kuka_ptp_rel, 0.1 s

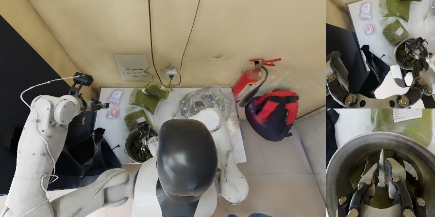R joints 27 -100 -34 -112 95 34 -37, 295 171 117, 47 48 -74, 43 -86 -29, 11. L joints 56 50 -87 -107 -55 -6 -68, 354 349 508, 53 -13 -84, -25 -97 0, 120. Camera 15 55 1183, 41 -2 -91, -2 -100 2

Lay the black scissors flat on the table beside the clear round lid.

R: PTP_REL {A1 0.26, A2 1.61, A3 -1.16, A4 -1.40, A5 -3.84, A6 -2.79, A7 0.42}
R: GRIP(0.0)
